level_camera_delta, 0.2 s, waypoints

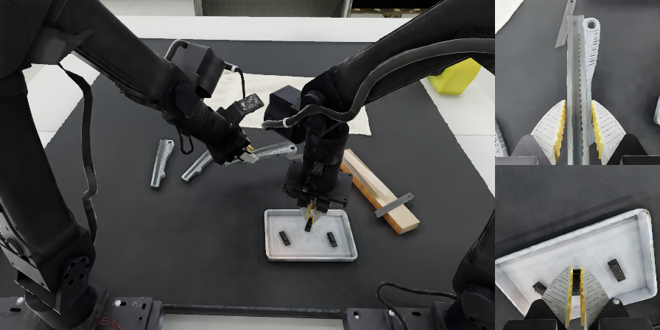R 115 472 369, 1 100 -2, 94 -2 -34, 5. L 5 435 493, 60 76 25, 39 0 -92, 22. Camera 509, 0 69 73, 100 0 0

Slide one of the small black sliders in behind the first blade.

R504479523501510501495 L500500500500500500478
